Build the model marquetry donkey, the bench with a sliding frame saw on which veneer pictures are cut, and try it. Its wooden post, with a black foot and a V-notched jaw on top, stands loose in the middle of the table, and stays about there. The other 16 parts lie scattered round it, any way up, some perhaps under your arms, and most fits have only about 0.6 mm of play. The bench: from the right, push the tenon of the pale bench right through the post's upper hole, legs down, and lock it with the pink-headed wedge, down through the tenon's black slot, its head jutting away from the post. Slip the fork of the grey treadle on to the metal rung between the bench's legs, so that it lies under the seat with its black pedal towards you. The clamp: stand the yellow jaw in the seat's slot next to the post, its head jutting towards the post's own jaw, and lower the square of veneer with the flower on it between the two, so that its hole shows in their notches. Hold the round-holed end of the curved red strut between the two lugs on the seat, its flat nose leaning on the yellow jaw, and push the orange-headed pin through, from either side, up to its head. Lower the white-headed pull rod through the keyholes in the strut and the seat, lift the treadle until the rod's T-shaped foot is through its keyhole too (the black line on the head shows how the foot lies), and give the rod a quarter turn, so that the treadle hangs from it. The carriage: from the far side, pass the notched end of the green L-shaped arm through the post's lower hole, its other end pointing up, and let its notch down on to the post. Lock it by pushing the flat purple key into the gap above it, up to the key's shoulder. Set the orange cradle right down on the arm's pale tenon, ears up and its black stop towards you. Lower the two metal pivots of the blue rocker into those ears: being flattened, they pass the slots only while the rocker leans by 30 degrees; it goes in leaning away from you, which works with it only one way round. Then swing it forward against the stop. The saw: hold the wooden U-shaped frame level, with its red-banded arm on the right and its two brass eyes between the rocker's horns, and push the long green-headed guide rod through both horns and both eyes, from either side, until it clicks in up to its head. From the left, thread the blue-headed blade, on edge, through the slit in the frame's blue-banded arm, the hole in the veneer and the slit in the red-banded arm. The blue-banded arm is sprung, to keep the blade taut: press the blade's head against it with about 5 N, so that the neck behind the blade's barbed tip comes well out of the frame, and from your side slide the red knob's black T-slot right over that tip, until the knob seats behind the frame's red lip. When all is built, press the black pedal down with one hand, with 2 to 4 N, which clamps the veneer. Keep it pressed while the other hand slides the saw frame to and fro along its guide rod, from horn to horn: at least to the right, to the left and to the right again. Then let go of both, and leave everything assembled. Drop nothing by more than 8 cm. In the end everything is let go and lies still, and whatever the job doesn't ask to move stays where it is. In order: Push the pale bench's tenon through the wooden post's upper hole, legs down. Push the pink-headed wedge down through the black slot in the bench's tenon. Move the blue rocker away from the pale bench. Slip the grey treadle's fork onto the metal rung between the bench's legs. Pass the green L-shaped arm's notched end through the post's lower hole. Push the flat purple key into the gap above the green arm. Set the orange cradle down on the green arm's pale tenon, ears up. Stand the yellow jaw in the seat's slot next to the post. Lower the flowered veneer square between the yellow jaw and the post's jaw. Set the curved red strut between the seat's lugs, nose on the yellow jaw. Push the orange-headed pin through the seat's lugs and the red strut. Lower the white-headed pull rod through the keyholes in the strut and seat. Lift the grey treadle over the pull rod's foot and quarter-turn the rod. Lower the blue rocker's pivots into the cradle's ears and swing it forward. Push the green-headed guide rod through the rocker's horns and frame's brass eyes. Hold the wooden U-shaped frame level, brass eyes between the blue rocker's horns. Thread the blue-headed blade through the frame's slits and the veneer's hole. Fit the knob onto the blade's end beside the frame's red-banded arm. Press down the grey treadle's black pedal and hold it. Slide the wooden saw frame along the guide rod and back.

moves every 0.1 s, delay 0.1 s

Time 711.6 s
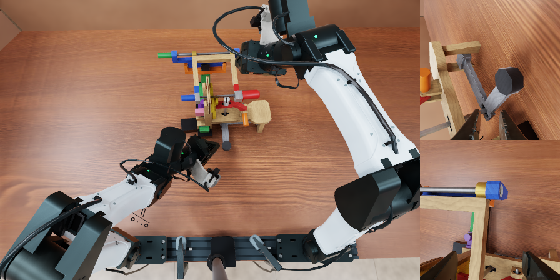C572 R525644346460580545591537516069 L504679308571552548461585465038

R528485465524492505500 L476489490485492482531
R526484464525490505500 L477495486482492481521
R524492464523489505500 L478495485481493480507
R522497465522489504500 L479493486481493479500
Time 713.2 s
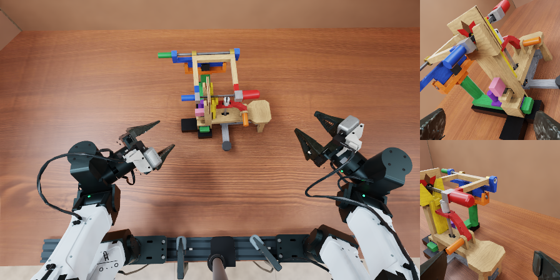C572 R559646307434502575575499566069 L471654306575515565550551430069

R493502485501492501500 L482496488480494477500
R494499493500495501500 L489502490484496482500
R497498497 L491503491484497483500
R498499498 L490505491484497484500
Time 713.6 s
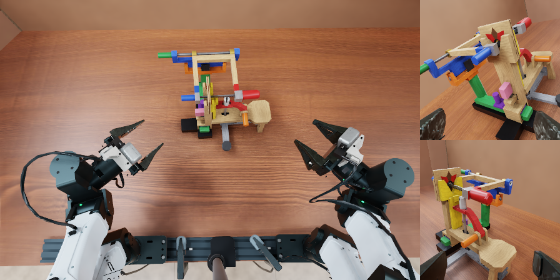C572 R557646303429501570570498571069 L465649305573509568562533429069

L489504492486496485500
L494506492488498488500
L495508493489498489500
L495508493490498491500
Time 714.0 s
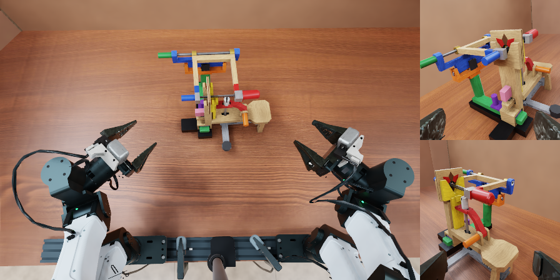C572 R557646303429501570570499571069 L462647304571506570568520429069

L494508493490497491500
L494507493491497491500
L494508494490497490500
L495510495491498491500
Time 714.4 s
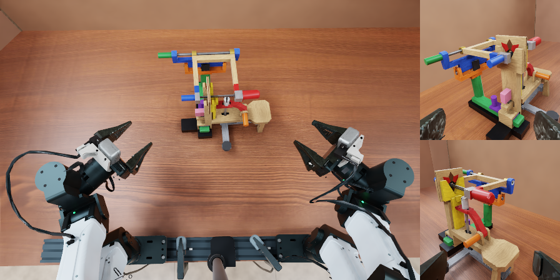C572 R557646303429501570570500571069 L459645303569505572571511431069

L497510496493499493500
L499512496493499495500
L500515497493499496500
L500514497495499497500
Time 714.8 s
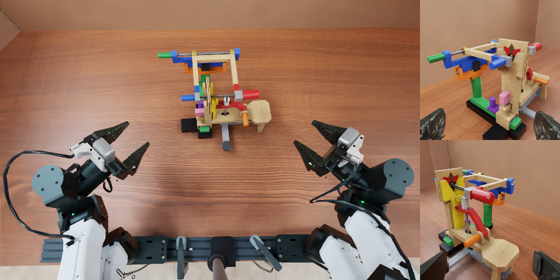C572 R557646303429501570570500571069 L458645303569504572572507431069

L500513497496499498500
L500513497496499498500
L500510498496499498500
L500507499
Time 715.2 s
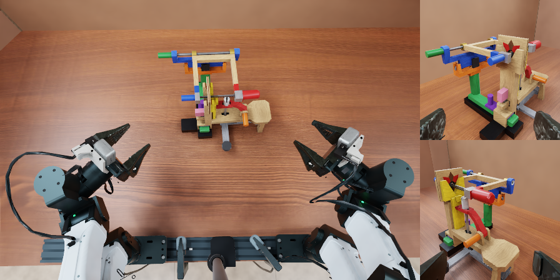C572 R557646303429501570570500571069 L459647302569505572572504431069

L500504500
L500502500
hold
hold
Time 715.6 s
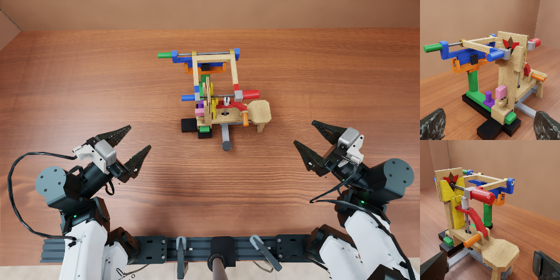C572 R557646303429501570570500571069 L459648302569506572572502431069

hold
hold
hold
hold
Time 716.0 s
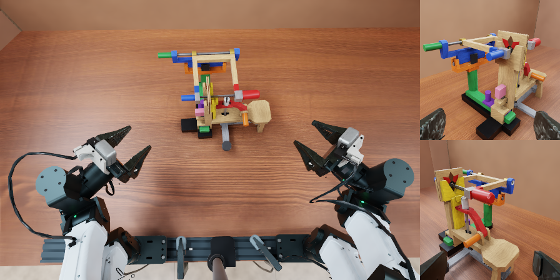C572 R557646303429501570570500571069 L459648302569506572572502431069

hold
hold
hold
hold
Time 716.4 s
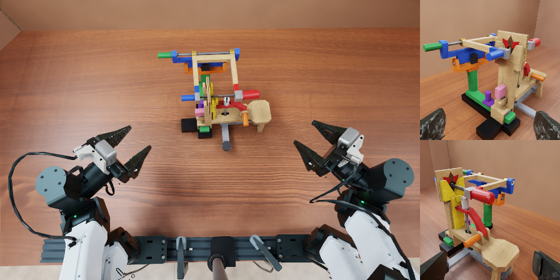C572 R557646303429501570570500571069 L459648302569506572572502431069

hold
hold
hold
hold
